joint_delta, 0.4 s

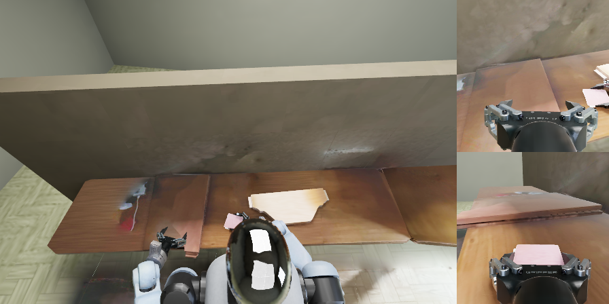R joints -57 71 2 77 3 3 -43, 420 53 10, 33 86 -39, 93 -36 0, 91. L joints 109 -77 -69 -136 -16 34 38, 311 328 216, 78 -20 -59, -27 -96 -3, 103. Camera -85 52 1346, 62 0 -79, -3 -100 -2

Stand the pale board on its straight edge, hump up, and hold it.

R505483525561552412458459 L461559606514489503424500
